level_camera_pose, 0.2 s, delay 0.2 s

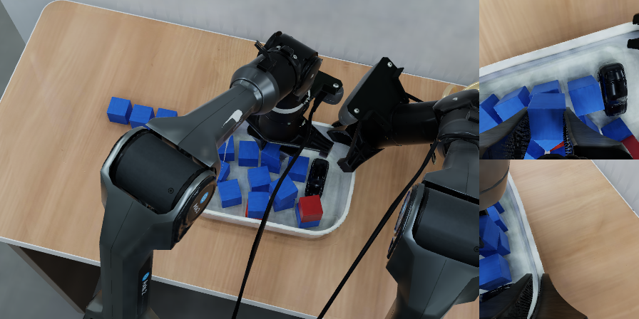R 151 890 472, -60 73 32, 57 11 82, 10. L 55 894 444, -3 100 -3, 87 1 -49, 29. Camera 959, 0 90 43, 100 0 0
R538723368440573532557511582010 L514724361497600497587501451029

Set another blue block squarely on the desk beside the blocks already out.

R538723368440573532556511582005 L507715363501600504589501454000
